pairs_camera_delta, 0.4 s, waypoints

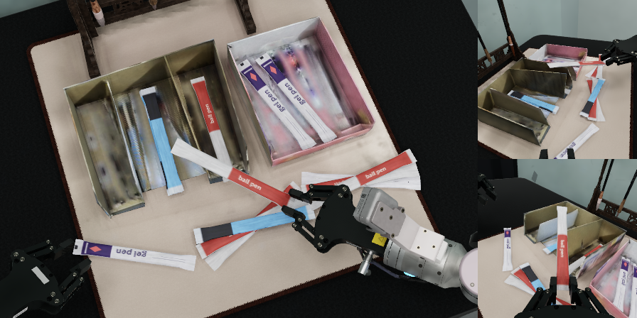R 72 59 919, -86 -32 40, 42 -89 18, 17. L -211 126 885, 64 -43 64, 69 68 -24, 27. Camera 1000, 0 -33 -95

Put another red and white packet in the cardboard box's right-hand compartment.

R: position x=-42 y=-16 z=+2 rotation rx=-1.2 ry=+3.6 rz=+20.1 grip=-4 | L: position x=+0 y=+0 z=+0 grip=+1
